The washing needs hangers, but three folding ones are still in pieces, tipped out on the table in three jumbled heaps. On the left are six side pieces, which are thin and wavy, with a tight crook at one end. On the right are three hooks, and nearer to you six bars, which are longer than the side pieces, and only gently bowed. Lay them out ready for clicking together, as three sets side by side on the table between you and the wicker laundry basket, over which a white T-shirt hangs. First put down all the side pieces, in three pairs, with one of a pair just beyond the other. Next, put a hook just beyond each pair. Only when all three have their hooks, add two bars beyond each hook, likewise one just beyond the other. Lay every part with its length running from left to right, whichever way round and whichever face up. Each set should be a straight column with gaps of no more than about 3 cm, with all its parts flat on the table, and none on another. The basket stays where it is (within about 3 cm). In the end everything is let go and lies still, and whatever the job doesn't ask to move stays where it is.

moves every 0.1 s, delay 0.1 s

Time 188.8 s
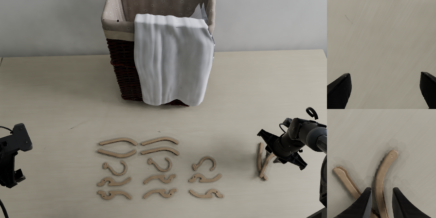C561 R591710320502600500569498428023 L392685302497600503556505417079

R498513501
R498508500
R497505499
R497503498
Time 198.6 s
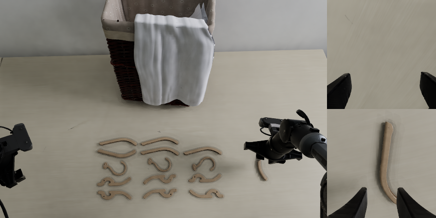C561 R580700315502600500598498479033 L392685302497600503556505417079

R500496503
R500496503
R500496503
R500497503
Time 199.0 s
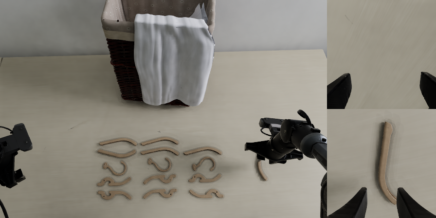C561 R581700315502600500598498480033 L392685302497600503556505417079

R500497503
R500498502
R500499502
hold
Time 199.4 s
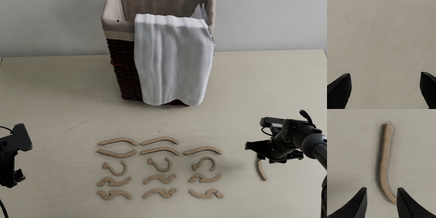C561 R580699315501600501598500480033 L392685302497600503556505417079

hold
R501512501500500500490
R501525502500500500490
R501536500500500500495
